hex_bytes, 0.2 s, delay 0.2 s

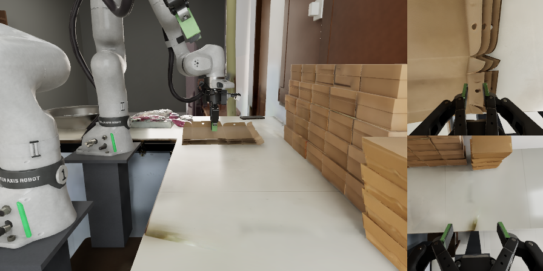R -14 -42 506, 46 89 0, -1 1 -100, 85. L 44 267 1213, 0 100 -5, 6 -5 -100, 30. Camera 340, 0 24 97, 100 0 0

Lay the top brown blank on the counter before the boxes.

80080080080080080002280956F6FB5D87EE80C945
